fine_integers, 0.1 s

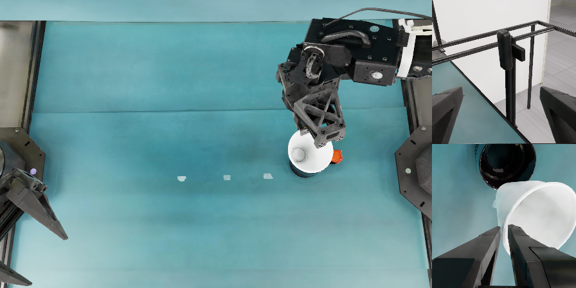R 54 -150 175, -24 -10 -97, -91 -34 26, 2. L -163 234 294, -57 -82 -3, -82 57 -1, 65. Camera -160 -2 810, 28 1 -96, 0 -100 -1
5413,-14995,17534,23919,-16601,-2014,217,-16321,23433,29366,7641,-14713,7472,6540

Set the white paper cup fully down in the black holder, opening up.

6230,-15996,17555,23953,-16765,-2012,136,-16318,23436,29344,7643,-14715,7470,6540
